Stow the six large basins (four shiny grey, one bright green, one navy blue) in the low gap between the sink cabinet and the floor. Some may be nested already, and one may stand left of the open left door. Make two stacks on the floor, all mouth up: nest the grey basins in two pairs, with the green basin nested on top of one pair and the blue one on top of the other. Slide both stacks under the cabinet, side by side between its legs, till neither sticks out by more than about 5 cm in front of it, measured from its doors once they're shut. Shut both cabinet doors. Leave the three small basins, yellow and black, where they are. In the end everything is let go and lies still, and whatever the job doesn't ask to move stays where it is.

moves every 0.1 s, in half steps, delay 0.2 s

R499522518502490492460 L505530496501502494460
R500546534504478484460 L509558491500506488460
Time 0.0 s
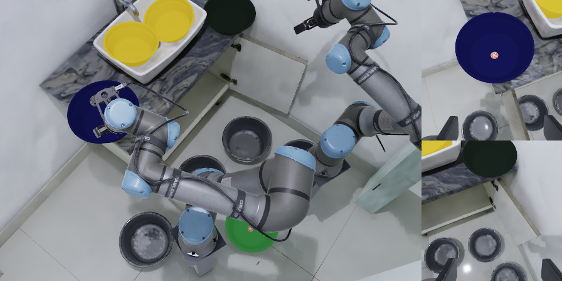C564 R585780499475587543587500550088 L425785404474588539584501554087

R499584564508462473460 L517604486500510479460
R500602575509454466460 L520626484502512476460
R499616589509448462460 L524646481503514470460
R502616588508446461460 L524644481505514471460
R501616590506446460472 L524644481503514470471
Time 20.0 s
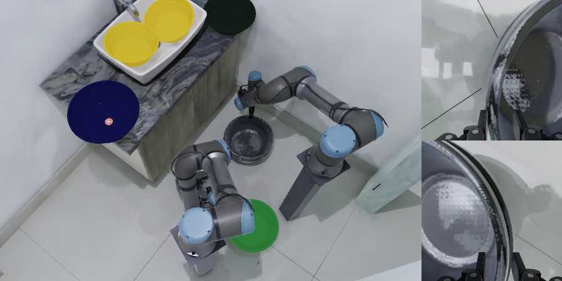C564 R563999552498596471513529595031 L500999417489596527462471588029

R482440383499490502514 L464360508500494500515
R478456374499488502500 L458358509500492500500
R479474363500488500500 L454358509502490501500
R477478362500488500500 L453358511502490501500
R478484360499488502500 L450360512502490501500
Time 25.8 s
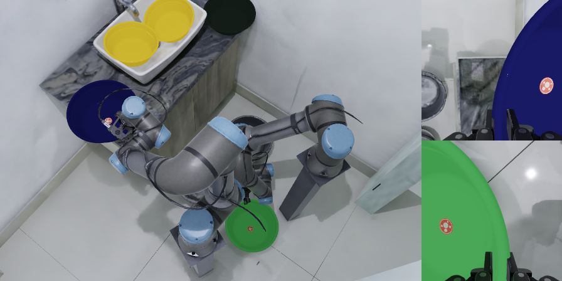C564 R551999417507594467478534592017 L416863438473594520424466556016

R495430502518498505490 L499424493490500485490
R497404505522500505490 L509398487488500484490
R497386510522504505490 L520384484489500483490
R507378538516520504490 L564396476492500489490
R515384565505534503490 L600420471
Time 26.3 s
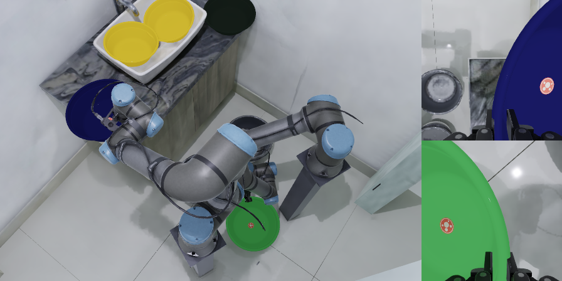C564 R552999418505598480478520595017 L418846435484598511421480558016

R532400595500548500490 L633452461
R538408601500552500490 L635462458
R550422609500556500490 L639482455
R553428611500556500490 L639490455
R557438616500558500490 L638510452
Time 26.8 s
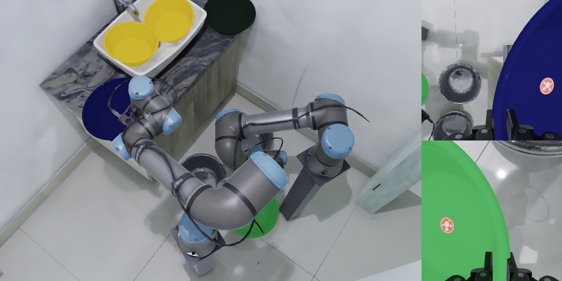C564 R559999437498598483511517598017 L444833426486599510421483559016

R559442617500560500490 L636518451
R562452620502562501490 L631540453
R563456621500562500490 L628550454
R562462623500562500490 L621570459
R562464628500562500490 L614578462
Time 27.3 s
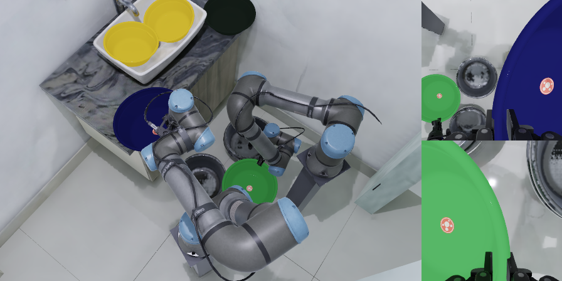C564 R572999463491598486554517582017 L475840416486599510421483559016

R557470629500564500490 L601596469
R555472633500564500490 L593604471
R546478637500564500490 L583618477
R542480639500564500490 L576624482
R529488639500562500490 L563632489
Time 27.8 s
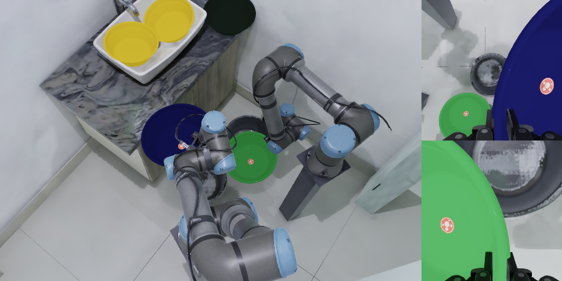C564 R585999492485598491587517547017 L498861408486599510421483558016

R520494639500562500490 L556636494
R508512607500546500490 L544640499
R502526576501532498490 L540642502
R499522531501514498490 L530642507
R502512513500506500490 L528644511
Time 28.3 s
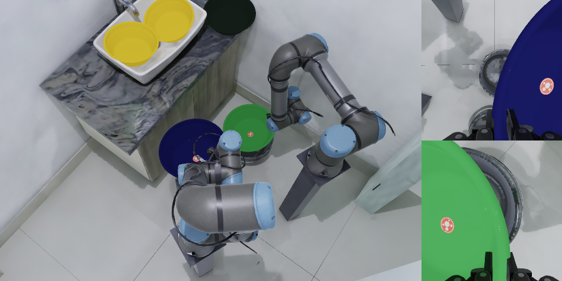C564 R589999518483598498598517509017 L510892407486599510421483558016

L521646516
L517646519
L512646525
L509644525
L505646528
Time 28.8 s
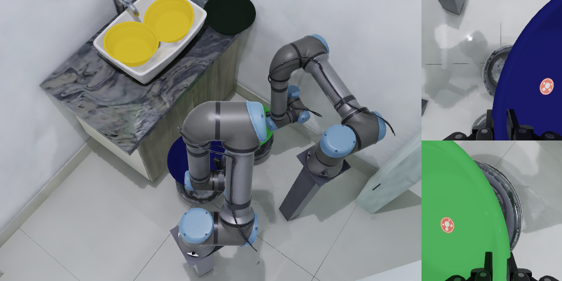C564 R589999520483598499598517506017 L514924411486599510421483559016

L502644529
L500644534
L496644537
L494644540
L492642539
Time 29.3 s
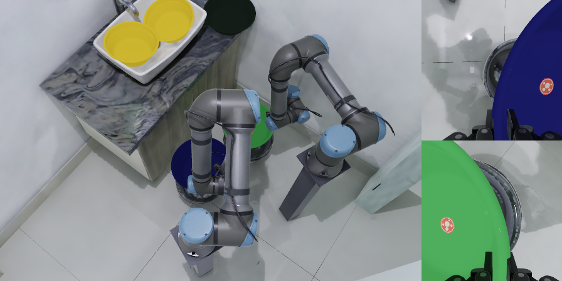C564 R589999520483598499598517506017 L515956418486599510421483559016

L491640541
L489640542
L488638543
L488638543
L489612533
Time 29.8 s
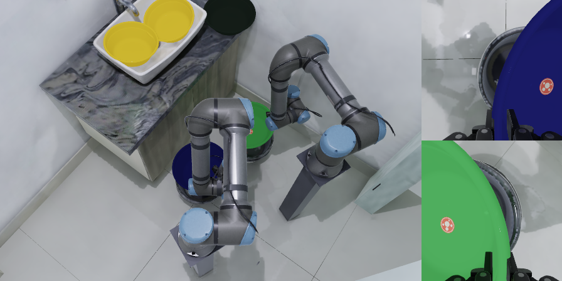C564 R589999520483598499598517506017 L513988427486598510421483559016

L492588523
L497544510
L499520506
hold
hold
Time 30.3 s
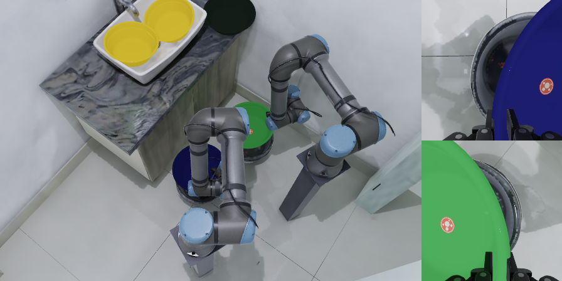C564 R589999520483598499598517506017 L511999432486599510421483559016

hold
R501522498501500503490 L503524499503500504490
R504546497502500505490 L504546497504500505490
R508580498501500510490 L506582494507500508490
R513596498501500514490 L507598492506498510490
R512606500500500516490 L509608491508500511490
R512602500499500513490 L509604491508500511490
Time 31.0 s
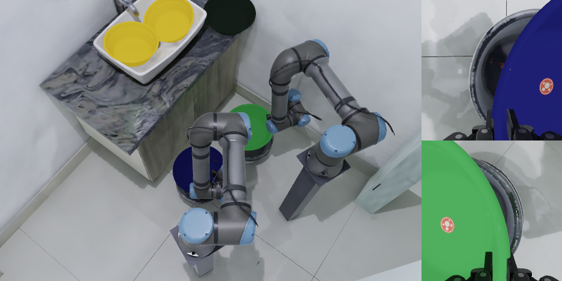C564 R590999519478597499597522506017 L512999431482597513421478558016

R509592500499500511490 L507596492509500509490
R508586498499500511490 L506588494506500510490
R505564498500500509490 L504566493503500506490
R504548500 L505548496
R504532500 L502534496
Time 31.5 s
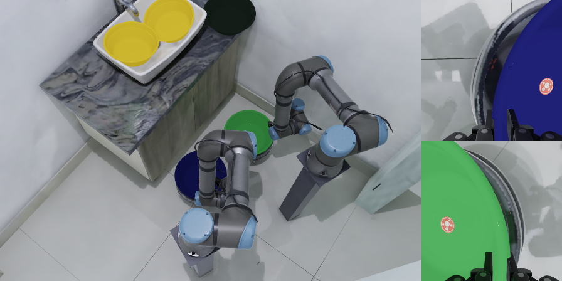C564 R592999519468595499595532506016 L513999430475595518424469556016

R504532500 L502534496
R503520499 L502522496
R500510500 L502510496
hold
hold
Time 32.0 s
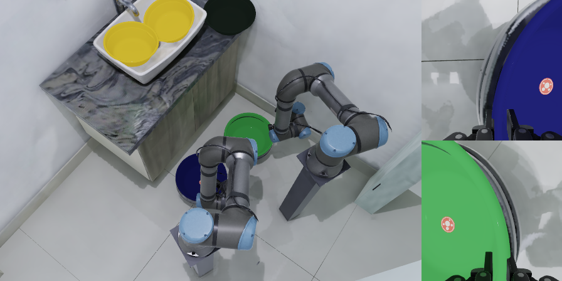C564 R593999519468595499594532506016 L514999430475595518423469556016

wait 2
R473500508500508500490
R447500517500516500490
R412500527500526500490
R399500531498530499490
R385500535498532499490
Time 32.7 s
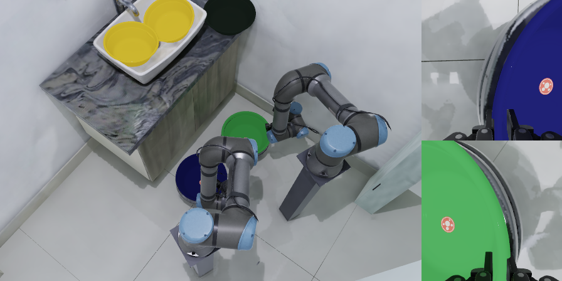C564 R585999522468595501595532498016 L514999430474595518424469556016

R387500536498530499490
R387500536500528500490
R387500536501528498490
R386500533499530497490
R386500533498532499490
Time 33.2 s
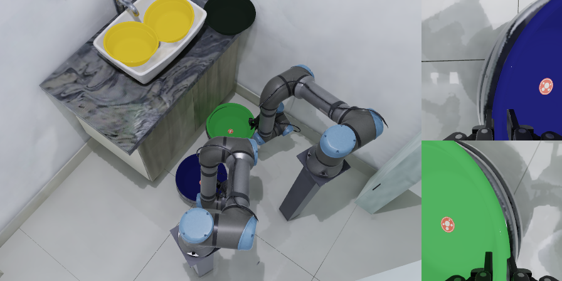C564 R560999530469595508592532476016 L514999430474595518424469556016

R385500531498532499490
R385502531500532500490
R392500527501528498490
R401500528500526500490
R414500528498520499490
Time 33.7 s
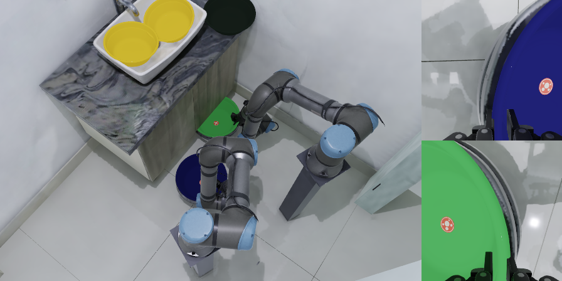C564 R534999537473595514583531454016 L514999430474595518424469556016

R420502529498518499490
R433502531500510500490
R440500531500506500490
R469494519500502500520
R489488508500502500520
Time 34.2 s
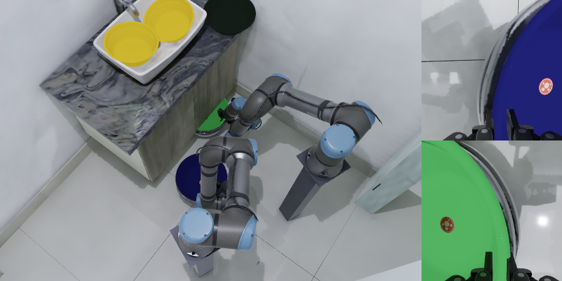C564 R517999543475595516578530445017 L514999430474595518424469556016

R510470494500500500520
R509452496502500501510
R535456465513502514500
R559472439524502527500
R549536445522502526500
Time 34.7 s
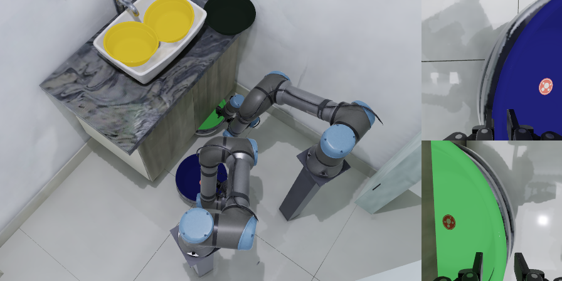C564 R518999542474595518577532444036 L514999430474595518424469556016

R518592476513500514500
R479598514
R467564523
R453522536
R451510535
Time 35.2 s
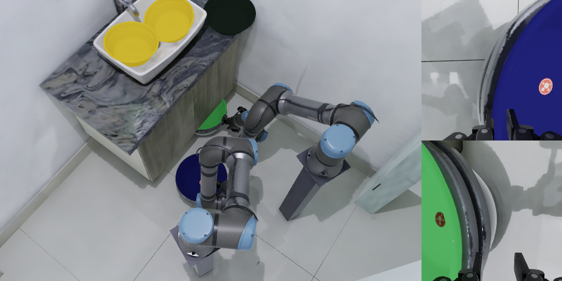C564 R521999537463588528571547448036 L514999430474595518424469556016

R453502536
R454502534
R472500521
R489500508
hold
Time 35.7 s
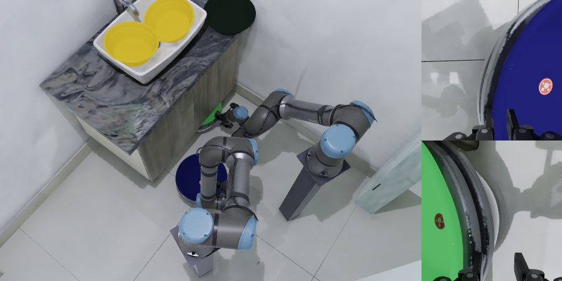C564 R510999545462588528571547448036 L514999430474595518424469556016

R496496503
hold
hold
R496498503
R496498503
R498498504
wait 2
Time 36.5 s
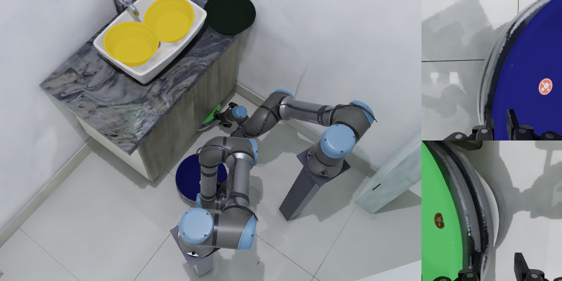C564 R510999545463588528571547448036 L514999430474595518424469556016

R510482494 L484500521
R517464489 L466500541
R527432483 L444500569
R530414482 L435498585
R538406477499502502540 L427496597
R537406479499502502540 L427496597498498499490
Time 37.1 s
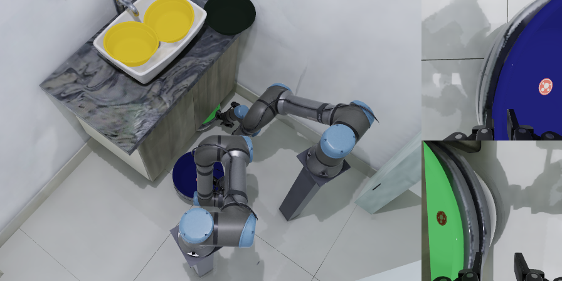C564 R515999541463589528572546448036 L506999439474595518424469556016

R530426482499502502540 L425496596
R521442486502500501536 L425498596
R509470496502500501523 L421498594
R503484499500500500510 L421496594499500497490
R498496504 L424496584
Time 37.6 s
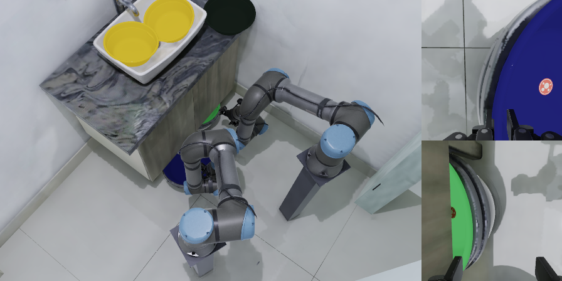C564 R522999537463588528571547447088 L489999458475595517423470556016

L431496576
L437496566
L438496559
L444498549
L448498545
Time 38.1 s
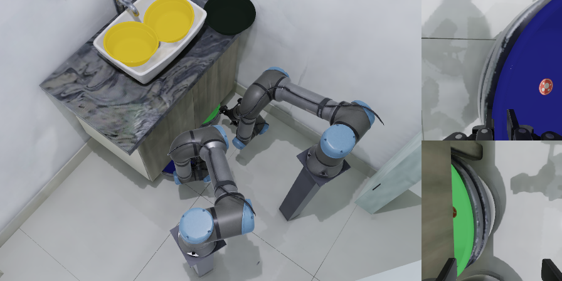C564 R522999537463589528571546447088 L474999474476596516423471556016

L471496523500500500520
L488490509500500500520
L506470497500500500520
L510450499500500500511
L544456474512502516500
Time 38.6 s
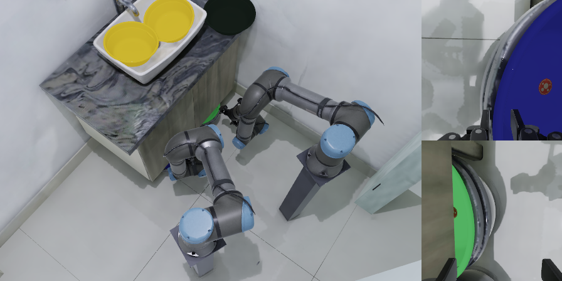C564 R522999537463589528571546447088 L468999479476596516423471556036

L572472453525502530500
L561538460526502528500
L521592482513500514500
L478598515
L464564524
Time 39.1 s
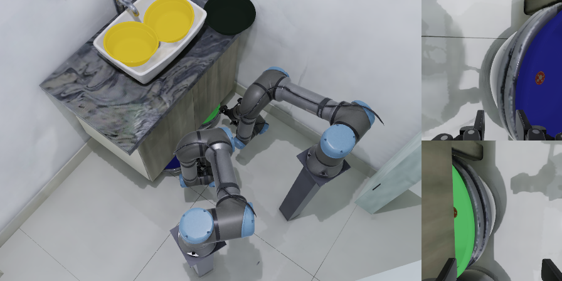C564 R522999537463589528571546447088 L478999473463589528428454552036

L449524534
L449510538
L450500537
L453500536
L471500520
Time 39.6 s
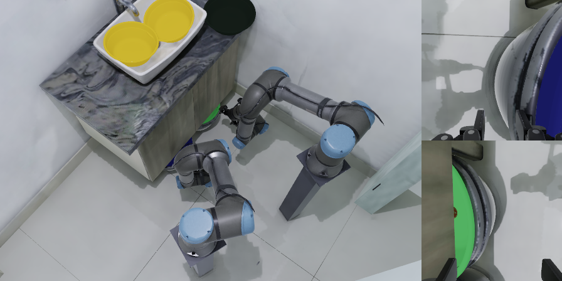C564 R522999537463589528571546447088 L468999480462589528429453552036

L486500508
hold
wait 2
L506482497
L515464490
L526432482
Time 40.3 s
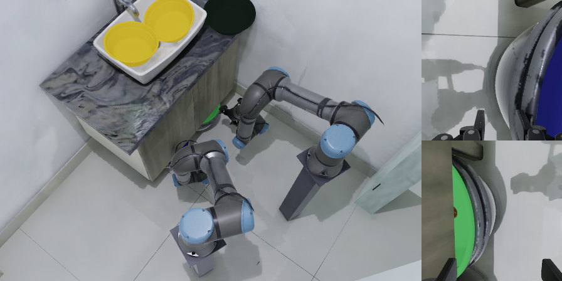C564 R522999537463589528571546447088 L464999482463589527429454552036

L531414481
L536404476502502501540
L536408476502502501540
L528426481502500501540
L520442488502500501537
